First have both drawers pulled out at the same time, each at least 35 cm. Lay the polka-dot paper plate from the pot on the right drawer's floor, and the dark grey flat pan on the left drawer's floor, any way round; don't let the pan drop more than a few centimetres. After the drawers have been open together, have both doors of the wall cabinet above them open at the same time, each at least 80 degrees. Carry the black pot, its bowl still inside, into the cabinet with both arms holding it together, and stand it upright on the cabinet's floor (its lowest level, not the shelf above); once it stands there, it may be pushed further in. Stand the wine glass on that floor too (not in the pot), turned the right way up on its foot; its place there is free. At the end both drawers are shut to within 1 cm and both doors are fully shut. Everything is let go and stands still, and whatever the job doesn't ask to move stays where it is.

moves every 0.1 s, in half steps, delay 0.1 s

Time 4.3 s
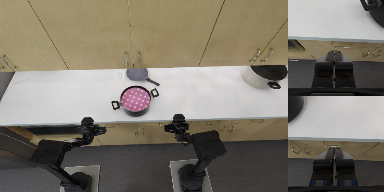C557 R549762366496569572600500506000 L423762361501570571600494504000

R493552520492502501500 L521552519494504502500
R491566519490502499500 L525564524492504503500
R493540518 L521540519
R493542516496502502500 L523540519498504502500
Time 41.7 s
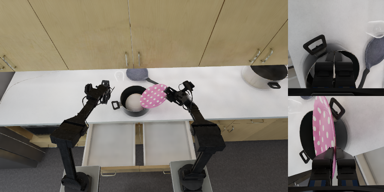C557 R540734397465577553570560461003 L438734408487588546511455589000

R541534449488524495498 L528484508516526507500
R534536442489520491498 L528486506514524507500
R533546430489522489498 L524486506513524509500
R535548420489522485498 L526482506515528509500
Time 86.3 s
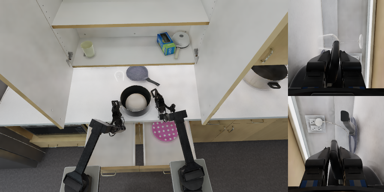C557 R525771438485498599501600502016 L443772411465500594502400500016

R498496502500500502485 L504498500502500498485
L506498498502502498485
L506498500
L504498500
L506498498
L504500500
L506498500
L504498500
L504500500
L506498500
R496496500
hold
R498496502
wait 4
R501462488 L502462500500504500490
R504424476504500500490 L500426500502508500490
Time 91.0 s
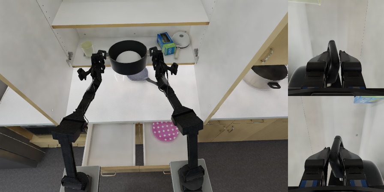C557 R519676459493497600500600503017 L433677453493497600501400497016

R488478559508500499490 L472478562506494500490
R488476557508498499490 L474478560506496500490
R489488545508498501490 L471490548506496498490
R486498529508498503490 L472500532506496498490
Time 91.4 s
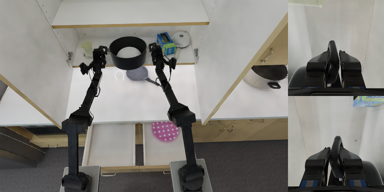C557 R519680469493497600501600503016 L433680463492497600502400497016

R489496517508500501490 L475500520
R490490507506500500490 L475496510
R488496501 L474502504
R488502499 L474506502500498500490
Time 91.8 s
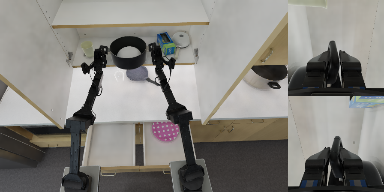C557 R519682471494496600501600504016 L433682465492494600501400494016

R488502497 L476510502
R488504497 L476508502
R488506497 L476514502
R490510497498498498490 L476520502496498500490
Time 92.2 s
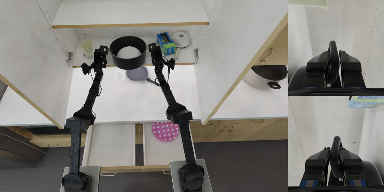C557 R519683471494494600500600506016 L433682465492494599501400494016

R488516497 L476524502494498500490
R490510497 L476520502
R490504497 L478512503
R490502497 L478508503
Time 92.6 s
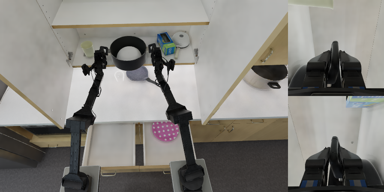C557 R518684471493495600500600505016 L433684465492495600500400495016

R490500497 L478508503
R490500497 L478508503
R490500497 L478506501
R490502497 L478504501
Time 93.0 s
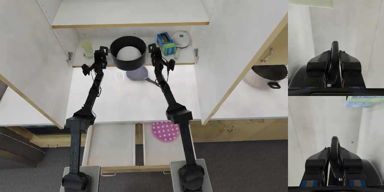C557 R518684471493495600500600505016 L433684465492496600500400496016

R492500497 L482506501
R490500497 L482506501
R492498497 L482504501
R492502499 L482506501
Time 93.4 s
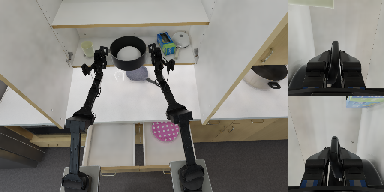C557 R518684471493495600500600505016 L433684465492496600501400496016

R494500500 L484502501
R494498500 L484506503
R496502500 L488504501
R496502500 L488504501
R496502500 L488506503
R496504500 L486506503
R496504500 L490506501
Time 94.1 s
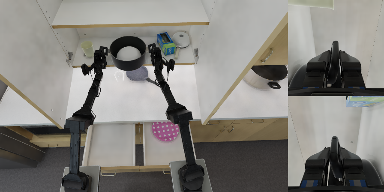C557 R518684471493495600501600505016 L432684464493496600501400496016

R496500500 L490506501
R496502500 L488504503
R496500500 L492504501
L492504501
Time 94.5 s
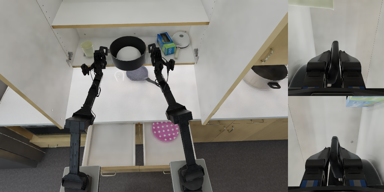C557 R518684471493495600501600505016 L432684464493496600501400496016

L492506501
L492502501
L492502501
L492506501
L492506501
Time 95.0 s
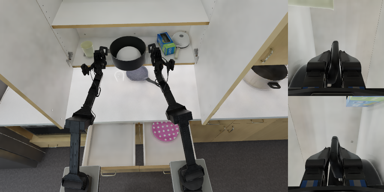C557 R518684470493495600501600505016 L432684464492496600501400496016

L492502501
L494502502
L494506502
L496504502
L494502502
L496504502
L494506502
L494504502
L496504502
L496504502
L496504502
L496504502
L496504502
R500500500498500500540 L496504502500500500540
R500500500498500500540 L496504502500500500540
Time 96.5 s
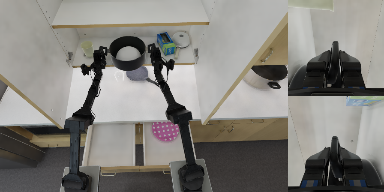C557 R516685470492496600499600504033 L428686465490497599499400497034

R506500500500502498532 L504498500500500504538
R518498503500504496512 L534488496502504504518
R522500505500504496500 L561488494502508504505
R522500505 L557486494502508502500
